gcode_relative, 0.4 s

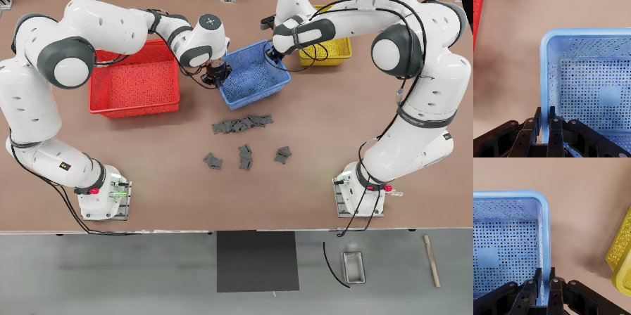R 524 -215 104, 0 0 -100, 41 -91 0, 13. L 406 52 102, 1 0 -100, 41 -91 1, 12. Camera -249 -21 1128, 30 0 -95, -1 -100 0

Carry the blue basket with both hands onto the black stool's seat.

T1 G91 G1 X0.0 Y-0.6 Z-0.2 A0.0 B0.0 C0.0 S0.0
T2 G91 G1 X-0.8 Y1.0 Z-1.0 A0.5 B0.5 C0.0 S0.0
